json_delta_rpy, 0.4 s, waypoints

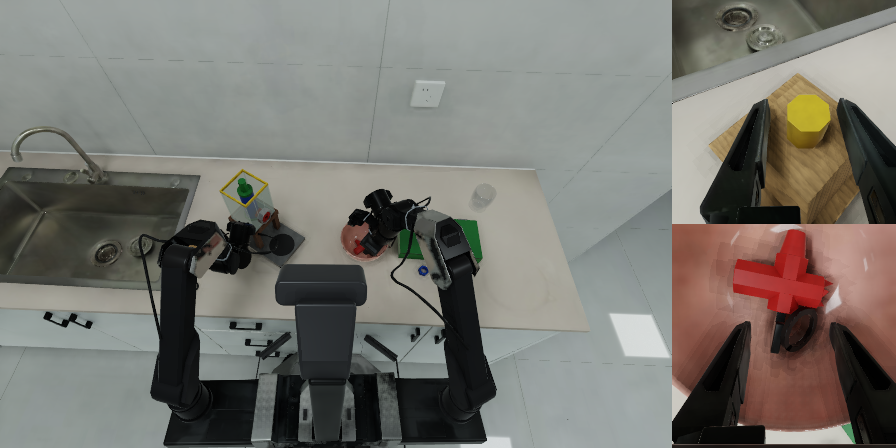R 400 -128 54, 16 21 -96, 80 -60 0, 44. L 404 392 56, 44 83 -34, 88 -47 1, 42. Camera -95 -14 981, 52 -1 -85, 0 -100 1

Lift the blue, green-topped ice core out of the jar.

{"right": {"position": {"x": -0.6, "y": 0.5, "z": 10.3}, "rotation": {"roll": 0.1, "pitch": -0.1, "yaw": 0.0}}, "left": {"position": {"x": -4.1, "y": -5.5, "z": 4.4}, "rotation": {"roll": 0.4, "pitch": 0.8, "yaw": 0.1}, "grip": 0.41}}
